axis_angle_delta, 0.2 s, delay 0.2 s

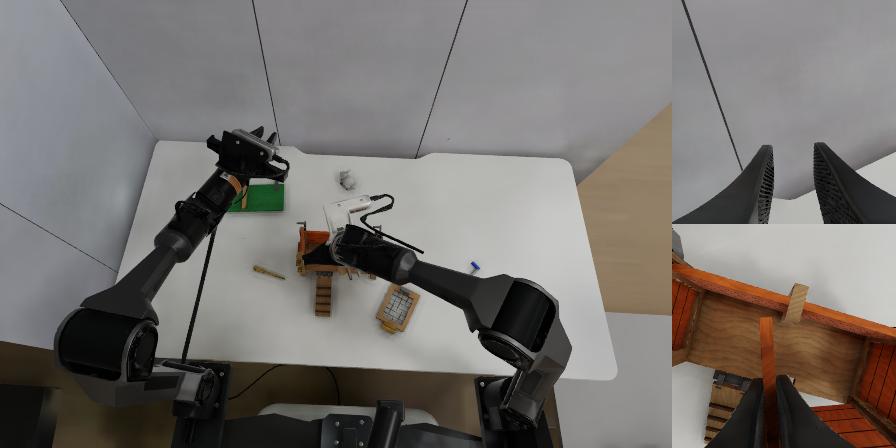R 280 36 155, 34 12 -93, 32 -95 -1, 6. L 456 189 312, 90 -36 -23, -39 -92 -9, 22. Camera -32 36 968, 42 1 -91, 4 -100 1

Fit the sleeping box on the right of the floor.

right position: -0.1 0.0 -1.6; rotation: -0.58 0.58 0.57 0.9; gripper: 0.0
left position: 0.0 0.0 0.0; rotation: -0.75 0.33 -0.57 0.1; gripper: 2.3
